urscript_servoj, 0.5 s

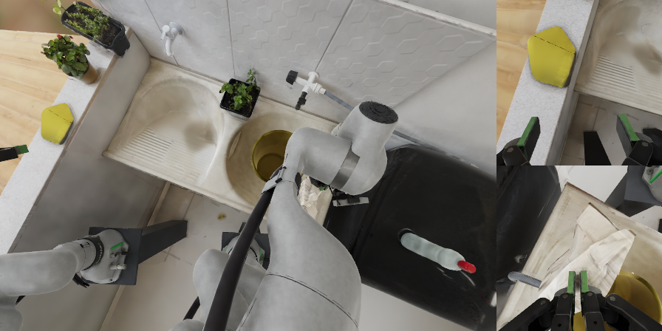R joints -23 -15 -12 -136 -16 104 143, 281 -572 262, -34 -3 -94, -18 98 4, 10. L joints 5 -62 5 -160 1 126 12, 351 359 395, 48 0 -88, -1 -100 -1, 91. Camera 232 -336 929, 16 3 -99, 4 -100 -2
servoj([-0.4098, -0.2622, -0.2011, -2.3681, -0.2802, 1.8208, 2.4969]) # right
rq_move(228) # right
servoj([0.0947, -1.0826, 0.0935, -2.7894, 0.0115, 2.2064, 0.2025]) # left
rq_move(0) # left

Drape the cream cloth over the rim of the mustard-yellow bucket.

servoj([-0.4014, -0.2779, -0.1811, -2.3931, -0.2861, 1.8432, 2.5493]) # right
rq_move(255) # right
